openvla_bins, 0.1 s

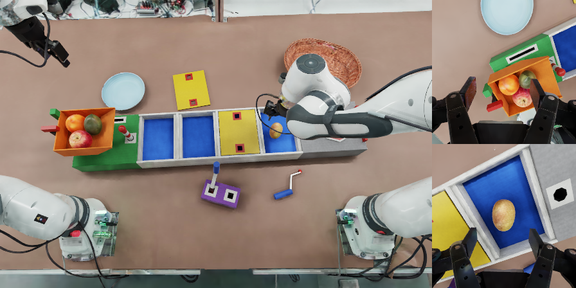R 243 -83 966, 2 35 94, 93 33 -14, 74. L -493 -258 793, 2 35 94, 92 36 -15, 68. Camera 1036, -2 -34 -94

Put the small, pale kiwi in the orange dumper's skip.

128 132 136 128 128 128 222 128 128 128 128 128 128 203
